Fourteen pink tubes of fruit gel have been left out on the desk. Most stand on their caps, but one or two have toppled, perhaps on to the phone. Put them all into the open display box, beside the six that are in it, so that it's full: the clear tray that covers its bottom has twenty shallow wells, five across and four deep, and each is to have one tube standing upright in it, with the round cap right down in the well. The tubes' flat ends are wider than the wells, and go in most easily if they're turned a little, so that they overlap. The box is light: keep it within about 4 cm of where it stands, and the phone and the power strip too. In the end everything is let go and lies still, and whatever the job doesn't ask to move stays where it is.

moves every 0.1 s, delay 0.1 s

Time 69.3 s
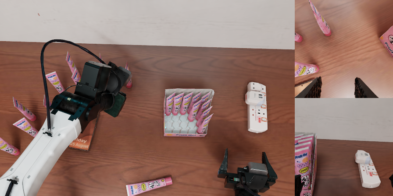C564 R572673296516507598598486485096 L478674341525580554587506450033

L449487496508486499500
L449487496507486499500
L450487496507486499500
L451489496507486499500
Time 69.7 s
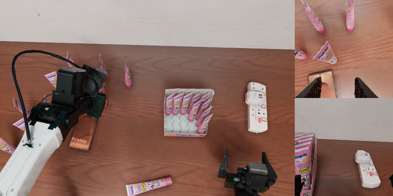C564 R572673296516507598598486485096 L462673341518577561593507464033

L451489495507486499500
L451489495507487499500
L452489495507487499500
L453489495507488499500
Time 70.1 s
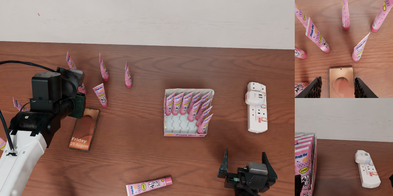C564 R572673296516507598598486485096 L446673341509573567598507479033

L455489495507488498500
L456490494507488498500
L458491494507489498500
L463491494506490498500
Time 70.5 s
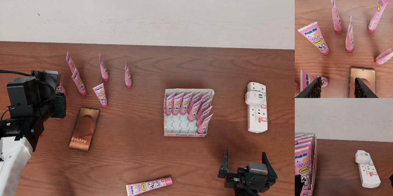C564 R572673296516507598598486485096 L430673341499570572600507494033

L476491495505494499500
L484497498502496499500
L488502499501497498500
L487506500500497498500
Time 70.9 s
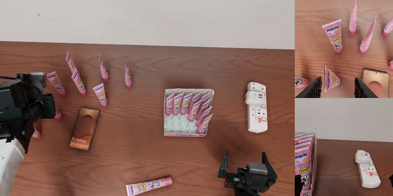C564 R572673296516507598598486485096 L422674340495568573600506502033

L488510500498498498500
L492509500498499498500
L494507500498499499500
L495506501
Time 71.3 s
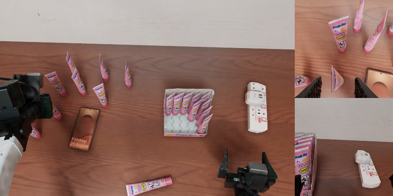C564 R572673296516507598598486485096 L420676341494570572600504504033

L494507501498499499500
L494507501
L494507501498499499500
L495504500
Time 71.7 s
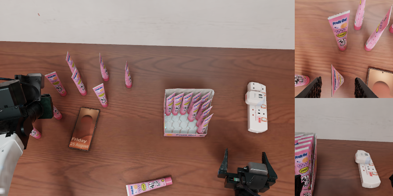C564 R572673296516507598598486485096 L419679341494571570600504504033

L495501500
L495498500
L495497500
L496497500
L496497500
L496498500
L496497500
L496498500
L496498500
L496498500
L496498500
L496497500
